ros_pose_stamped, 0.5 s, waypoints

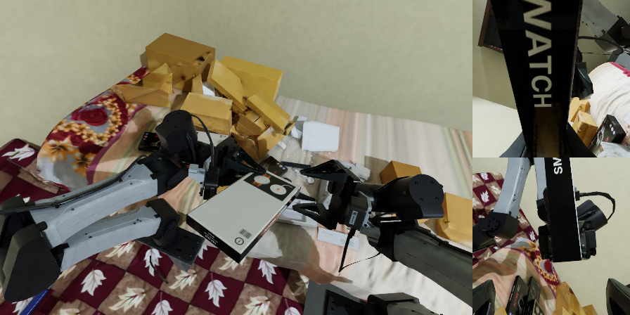R 127 -35 369, -31 95 5, 48 11 87, 80. L 120 62 385, -5 -100 3, -39 -1 -92, 19. Camera -140 9 755, 60 23 -77, 37 -93 1
right_pose: {position: {x: 0.1269, y: -0.0350, z: 0.3687}, orientation: {x: -0.066, y: -0.686, z: -0.663, w: 0.293}}
right_gripper: {position: 0.0802}
left_pose: {position: {x: 0.1202, y: 0.0619, z: 0.3846}, orientation: {x: 0.120, y: -0.686, z: 0.699, w: 0.163}}
left_gripper: {position: 0.0191}

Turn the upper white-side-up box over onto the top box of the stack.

right_pose: {position: {x: 0.1318, y: -0.0223, z: 0.3856}, orientation: {x: -0.065, y: -0.672, z: -0.691, w: 0.258}}
right_gripper: {position: 0.0805}
left_pose: {position: {x: 0.1345, y: 0.0422, z: 0.3818}, orientation: {x: 0.150, y: -0.679, z: 0.701, w: 0.156}}
left_gripper: {position: 0.0000}
